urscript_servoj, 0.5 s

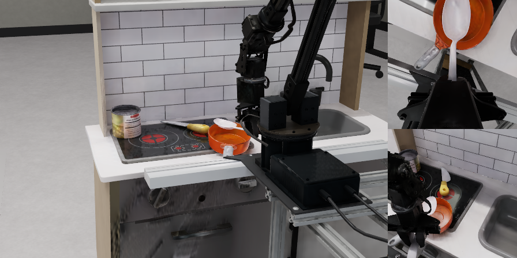R joints 5 -26 68 -1 51 -19, 110 7 73, -7 -4 -100, 41 -91 0, 13. Camera -727 374 414, 90 -26 -35, -28 -96 0
servoj([0.0795, -0.4483, 1.1922, -0.0209, 0.8873, -0.3321])
rq_move(187)

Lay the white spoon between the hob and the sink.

servoj([0.0666, -0.5335, 1.1647, 0.0068, 0.9527, -0.3523])
rq_move(255)
